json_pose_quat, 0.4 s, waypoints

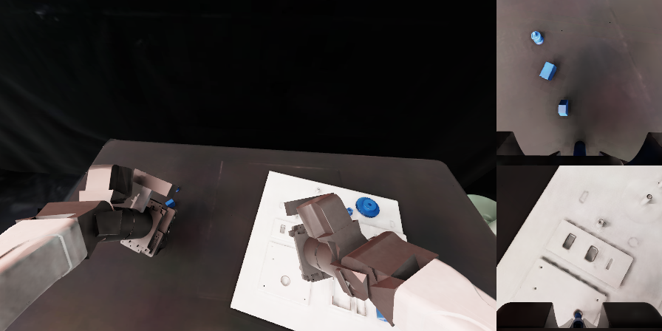R 318 -79 50, 41 11 -90, 26 -97 0, 9. L 360 271 38, 40 -16 -90, -38 -93 0, 44. Camera 192 55 550, 63 0 -78, 4 -100 2
{"right": {"position": [0.318, -0.079, 0.050], "rotation": [0.030, -0.967, -0.129, -0.217], "gripper": 0.009}, "left": {"position": [0.360, 0.271, 0.038], "rotation": [0.040, 0.957, -0.187, 0.216], "gripper": 0.044}}

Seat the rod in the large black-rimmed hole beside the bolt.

{"right": {"position": [0.319, -0.079, 0.047], "rotation": [0.031, -0.968, -0.128, -0.214], "gripper": 0.000}, "left": {"position": [0.360, 0.270, 0.034], "rotation": [0.041, 0.958, -0.187, 0.212]}}
